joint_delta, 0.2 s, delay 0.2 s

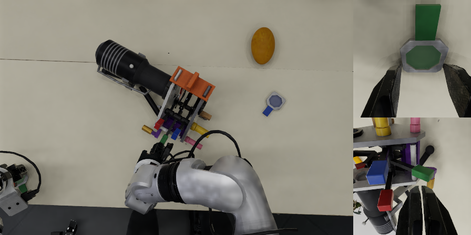R joints -130 -4 104 1 -24 -39 70, 256 54 134, 64 -13 -76, -67 38 -64, 0. L joints -26 86 -39 40 84 -52 7, 193 433 14, 23 13 -96, -50 87 0, 44. Camera 144 13 840, 25 1 -97, 3 -100 0

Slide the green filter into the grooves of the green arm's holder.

R508461439443483482424500 L496565538445348402390456
